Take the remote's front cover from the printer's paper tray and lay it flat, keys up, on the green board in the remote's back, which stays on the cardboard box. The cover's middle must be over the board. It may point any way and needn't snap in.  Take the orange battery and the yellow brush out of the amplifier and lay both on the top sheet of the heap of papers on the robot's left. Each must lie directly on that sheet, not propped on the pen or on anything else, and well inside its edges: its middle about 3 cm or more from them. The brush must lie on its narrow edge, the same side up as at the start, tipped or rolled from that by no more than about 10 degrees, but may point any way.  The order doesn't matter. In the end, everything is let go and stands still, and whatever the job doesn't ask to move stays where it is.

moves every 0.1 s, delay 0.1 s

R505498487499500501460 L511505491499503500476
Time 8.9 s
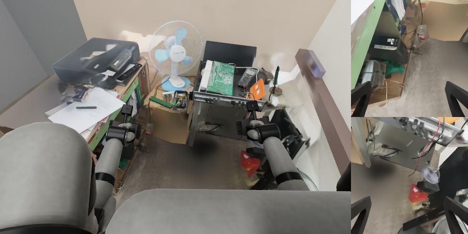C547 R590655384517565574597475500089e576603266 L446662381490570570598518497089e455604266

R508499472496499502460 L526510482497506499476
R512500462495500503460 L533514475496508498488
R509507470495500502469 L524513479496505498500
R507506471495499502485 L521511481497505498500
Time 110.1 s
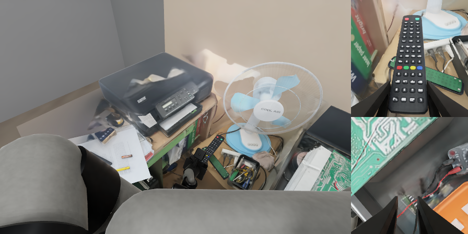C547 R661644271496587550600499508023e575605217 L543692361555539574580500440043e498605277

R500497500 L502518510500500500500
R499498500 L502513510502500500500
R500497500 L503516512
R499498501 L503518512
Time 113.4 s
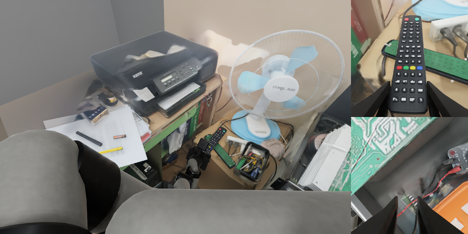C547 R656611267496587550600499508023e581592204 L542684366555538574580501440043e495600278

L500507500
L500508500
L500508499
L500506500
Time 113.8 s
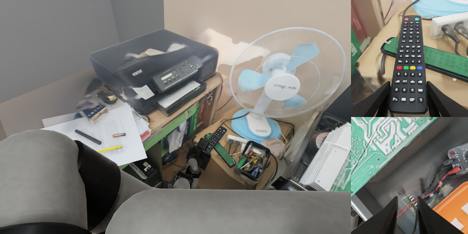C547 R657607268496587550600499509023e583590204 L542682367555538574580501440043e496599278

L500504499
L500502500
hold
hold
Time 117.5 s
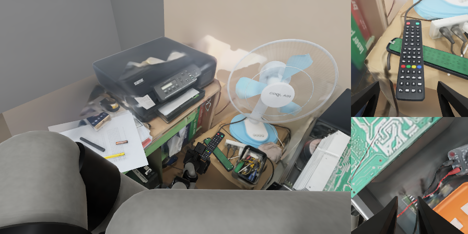C547 R654620270496587550600500509023e577594205 L535690364554542573580501441070e492603278

R499502500 L498502494
R500503501 L499502495
R499503501 L500503495
L500504495
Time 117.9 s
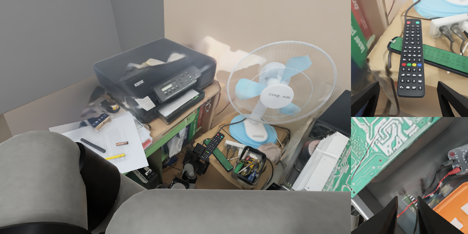C547 R651624269496587550600500508023e574597205 L533694364554542573580501440070e489606278

L499502497
L500500498
hold
hold
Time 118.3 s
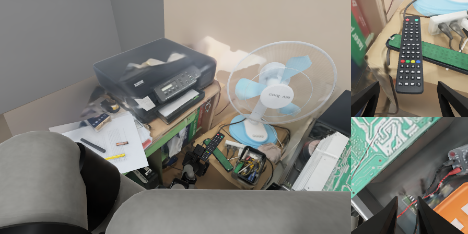C547 R651624269496587550600500508023e574597205 L533695363555543572579501439070e489606278

hold
hold
hold
hold
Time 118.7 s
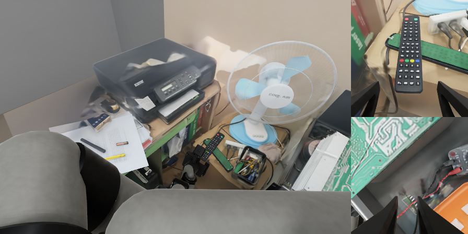C547 R651624269496587550600500508023e574597205 L533695362555543572579500439070e489606278

hold
hold
hold
hold
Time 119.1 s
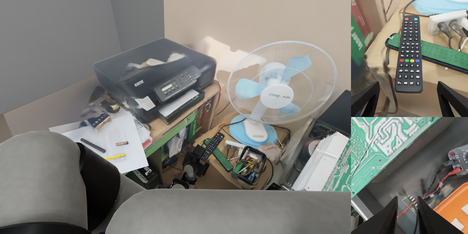C547 R651624269496587550600500508023e574597205 L533695362555543572579500439070e489606278

hold
hold
hold
hold
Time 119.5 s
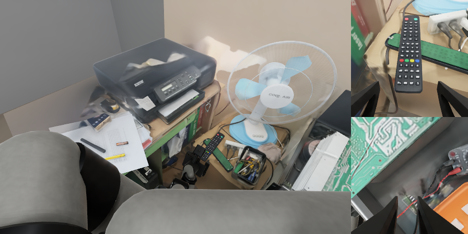C547 R651624269496587550600500508023e574597205 L533695362555543572579500439070e489606278

done
